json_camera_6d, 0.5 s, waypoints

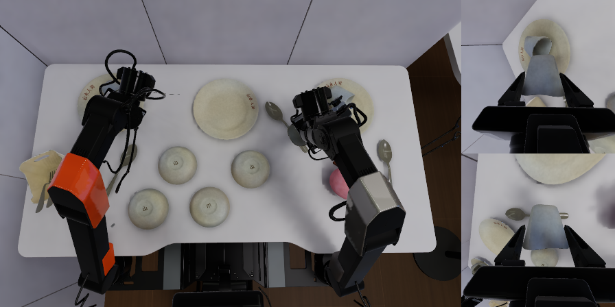R 205 -64 790, 4 -11 99, 57 82 7, 70. L -303 -133 777, -44 -26 86, 72 48 51, 70. Camera 850, 2 -23 -97
{"right": {"position": [0.205, -0.064, 0.790], "rotation": [0.818, -0.566, -0.101, 0.573, 0.817, 0.069], "gripper": 0.070}, "left": {"position": [-0.303, -0.133, 0.777], "rotation": [0.545, -0.838, 0.028, 0.715, 0.482, 0.506], "gripper": 0.070}}

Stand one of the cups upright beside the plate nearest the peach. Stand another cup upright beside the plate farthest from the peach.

{"right": {"position": [0.206, -0.117, 0.804], "rotation": [0.984, -0.071, 0.163, 0.051, 0.991, 0.127], "gripper": 0.030}, "left": {"position": [-0.388, -0.147, 0.763], "rotation": [0.817, -0.463, 0.344, 0.308, 0.855, 0.418], "gripper": 0.029}}
